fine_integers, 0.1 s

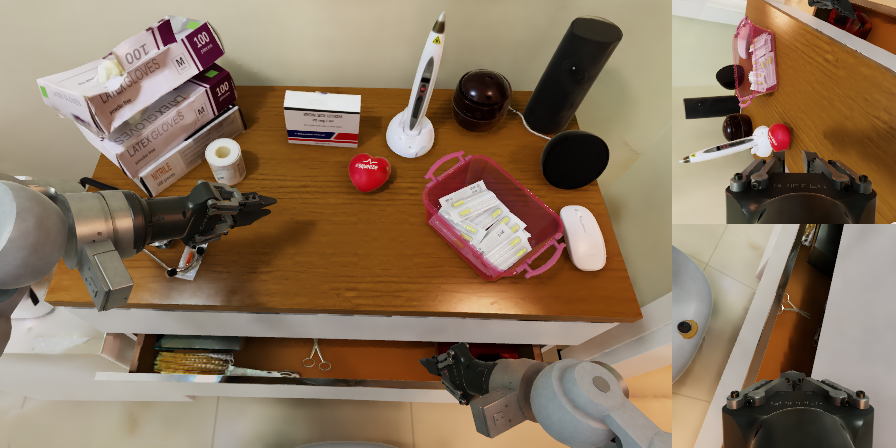R 281 -119 -163, 35 44 -83, 84 25 48, 0. L 426 130 116, 45 -71 -54, -25 48 -84, 21. Camera 113 38 627, 49 0 -87, 1 -100 1
28068,-11924,-16316,16691,24518,9070,0,42565,13034,11592,-6515,24490,-13208,2120

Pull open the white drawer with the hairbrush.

27888,-11236,-16983,15727,25192,8587,0,42873,11922,11471,-5399,24744,-12619,1998
